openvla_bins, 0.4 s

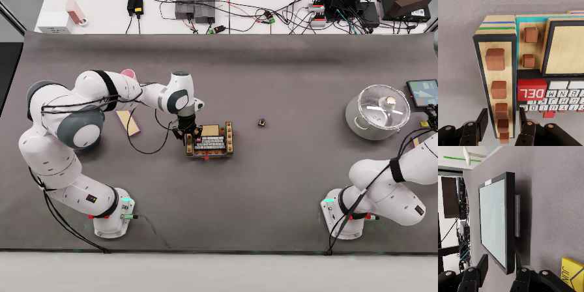R 1062 -186 1285, -5 -64 76, 4 76 64, 39. L -141 -14 1216, 2 77 64, 100 -3 0, 44. Camera 1214, -1 -34 -94

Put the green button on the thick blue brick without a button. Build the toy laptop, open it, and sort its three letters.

128 128 128 128 128 128 110 117 99 102 138 128 122 242
